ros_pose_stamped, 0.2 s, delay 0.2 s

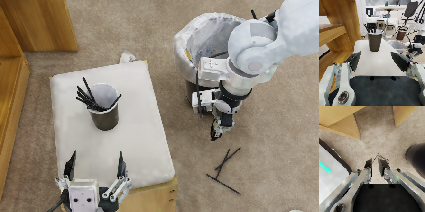R 365 -227 294, -1 20 -98, 72 -67 -15, 17. L 422 50 486, 75 -63 -23, -64 -77 0, 84. Camera 130 149 1138, 39 -33 -86, -64 -77 0
right_pose: {position: {x: 0.3653, y: -0.2267, z: 0.2941}, orientation: {x: -0.914, y: -0.392, z: -0.034, w: 0.095}}
right_gripper: {position: 0.0172}
left_pose: {position: {x: 0.4219, y: 0.0495, z: 0.4857}, orientation: {x: 0.738, y: -0.268, z: 0.582, w: 0.212}}
left_gripper: {position: 0.0836}

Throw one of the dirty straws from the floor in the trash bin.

right_pose: {position: {x: 0.3311, y: -0.2517, z: 0.1730}, orientation: {x: -0.971, y: -0.232, z: 0.045, w: 0.020}}
right_gripper: {position: 0.0180}
left_pose: {position: {x: 0.4215, y: 0.0500, z: 0.4878}, orientation: {x: 0.737, y: -0.268, z: 0.584, w: 0.212}}
left_gripper: {position: 0.0851}
